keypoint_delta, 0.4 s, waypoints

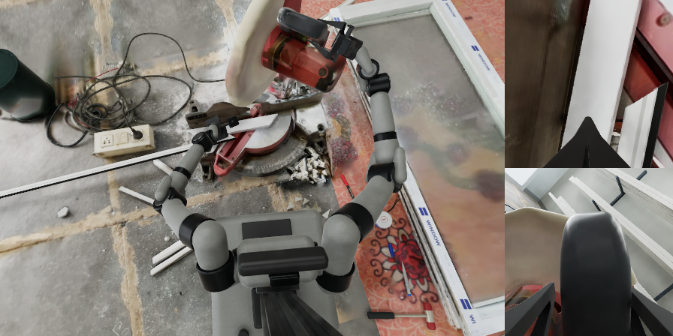R 175 626 632, -91 -18 38, 39 -72 57, 55. L -149 1137 586, 28 81 51, 37 40 -84, 0. Camera 1333, -1 95 32, 100 1 0

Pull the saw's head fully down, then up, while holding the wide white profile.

R495501500501499501497505496 L468503492511494505509495504
